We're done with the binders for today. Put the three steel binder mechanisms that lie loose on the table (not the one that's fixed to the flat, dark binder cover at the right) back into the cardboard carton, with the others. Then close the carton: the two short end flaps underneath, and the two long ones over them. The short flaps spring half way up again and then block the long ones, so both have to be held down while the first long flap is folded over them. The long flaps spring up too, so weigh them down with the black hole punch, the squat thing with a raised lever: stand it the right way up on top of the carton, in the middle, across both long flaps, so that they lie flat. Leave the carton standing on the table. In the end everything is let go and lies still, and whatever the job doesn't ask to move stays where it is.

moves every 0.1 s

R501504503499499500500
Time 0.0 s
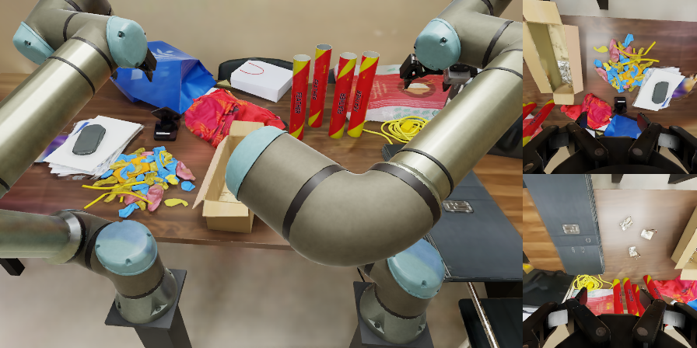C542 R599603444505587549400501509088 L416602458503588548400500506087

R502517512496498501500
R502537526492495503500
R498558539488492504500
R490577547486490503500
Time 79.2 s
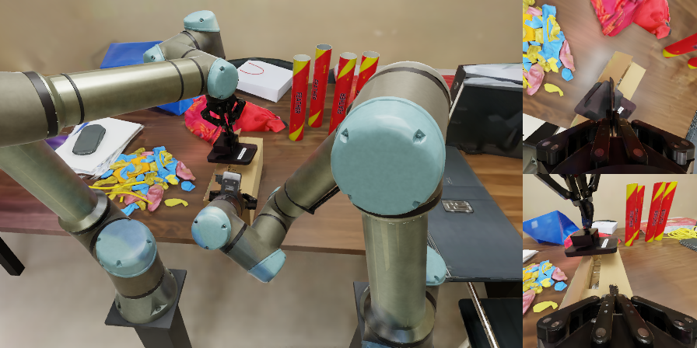C542 R482670422510552585598509483000 L476645459516599505591484538007

L500515501
L502515501
L502514501
L503513500
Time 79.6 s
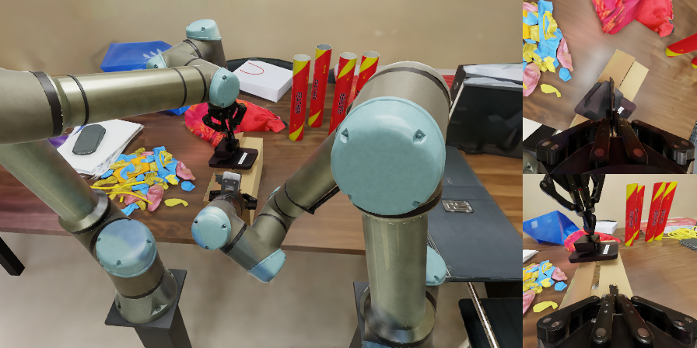C542 R482670422510552585598509483000 L476650459516599505591484538007

L502511499
L502511499
L500507500
L500504500
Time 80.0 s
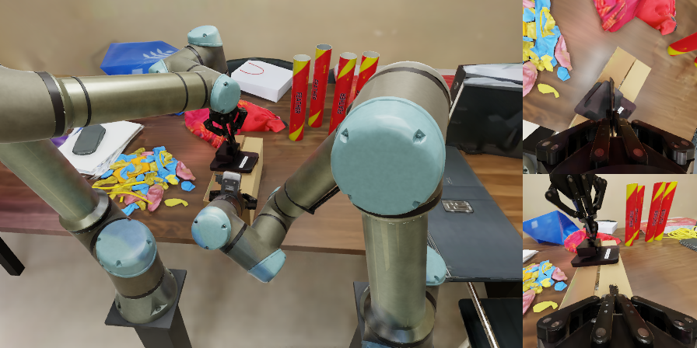C542 R482670422510552585598509483000 L477653459516599505591484538007

L500501500500500500536
L500501500500500500536
L500501500500500500535
L500501500500500500524
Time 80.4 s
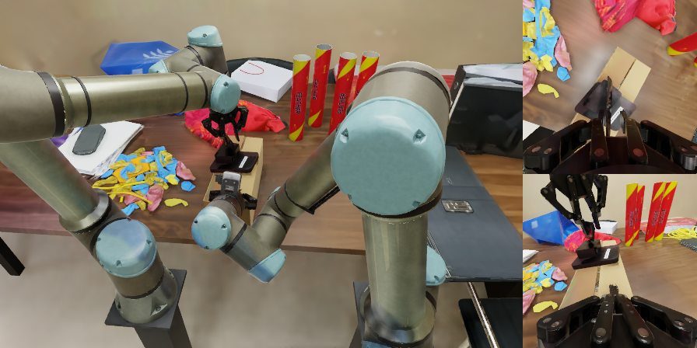C542 R482670422510552585598509483000 L477653459516599505591484537036

L500501500500500500512
hold
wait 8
R500493497 L498492500
R500485494 L497484499
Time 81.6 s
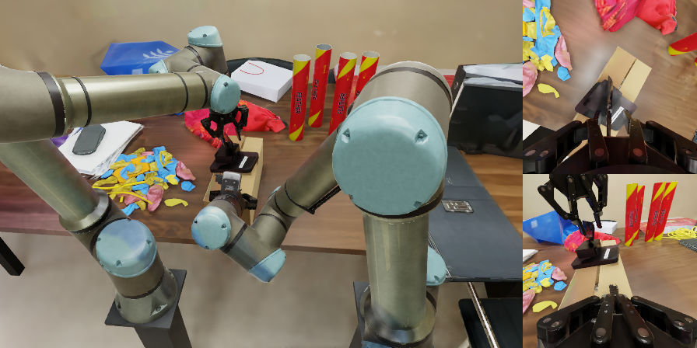C542 R482670421510552585598508483000 L476652459516599505591484538043

R503471488 L495469499
R506463484 L494460499
R510456480 L486452500
R512454479 L480451501
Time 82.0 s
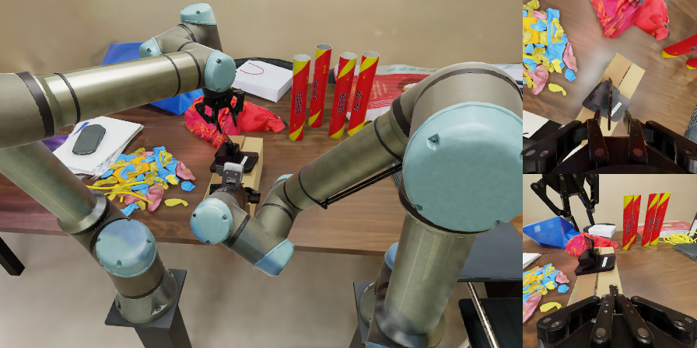C542 R484659416510552585598508483000 L474641458515599505591484538043

R511456480 L475454503
R510461482 L476459504
R505477489 L484475502
R502489496 L493488501
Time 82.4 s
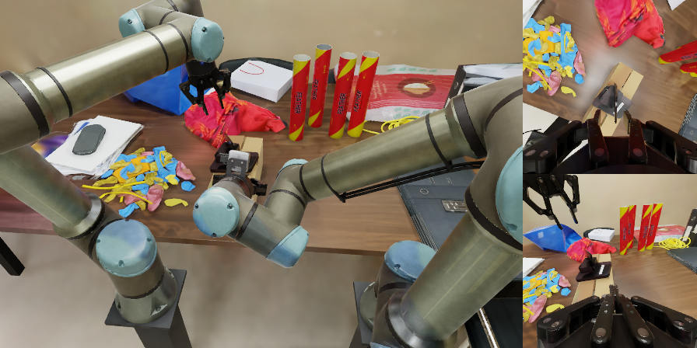C542 R488646409510552585598508483000 L466626459516599505591484538043

R499498500
R500498500
R500498500
R500498500
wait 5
R500500500500500500540 L500500500500500500540
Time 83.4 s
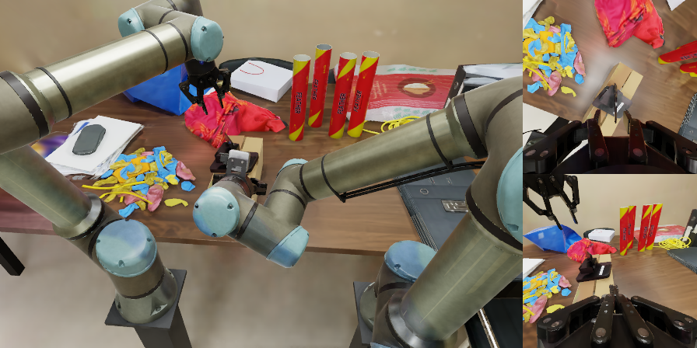C542 R488646409510552585598509483001 L465626459516599505591484537043

R500500500500500500540 L500500500500500500540
R500500500500500500540 L500500500500500500540
R500500500500500500540 L500500500500500500530
R500500500500500500540 L500500500500500500519
